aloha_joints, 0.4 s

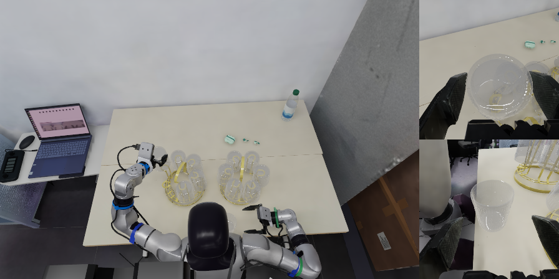R joints 29 -65 -10 -20 43 -15 74, 127 -144 107, 6 94 -35, 100 -6 -1, 81. L joints -75 75 -12 5 -88 80 4, 375 201 286, 80 -32 -50, -38 -93 0, 71. Camera -129 -6 1128, 55 -1 -83, -6 -100 -3
[-1.304, 1.303, -0.203, 0.096, -1.531, 1.393, 0.065, 0.86, 0.511, -1.134, -0.175, -0.354, 0.754, -0.263, 1.295, 0.99]

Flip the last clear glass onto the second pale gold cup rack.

[-1.324, 1.343, -0.286, 0.103, -1.630, 1.349, 0.143, 0.67, 0.496, -1.147, -0.087, -0.335, 0.700, -0.305, 1.235, 1.00]
